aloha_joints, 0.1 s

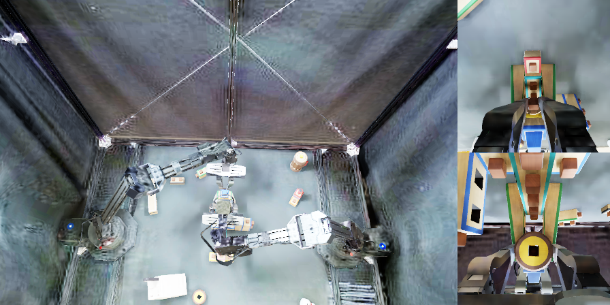R joints 7 35 -9 -61 85 118, 114 14 116, 88 -2 -48, 3 100 0, 51. L joints 30 37 -32 -17 94 -59, 177 12 119, -34 1 -94, -4 -100 1, 11. Camera -220 6 1246, 44 0 -90, 3 -100 2
[0.524, 0.644, -0.557, -0.304, 1.645, -1.033, 0.17, 0.131, 0.606, -0.162, -1.059, 1.486, 2.060, 0.83]

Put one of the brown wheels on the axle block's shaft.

[0.547, 0.645, -0.557, -0.291, 1.647, -1.033, 0.00, 0.146, 0.605, -0.167, -1.051, 1.488, 2.056, 0.17]
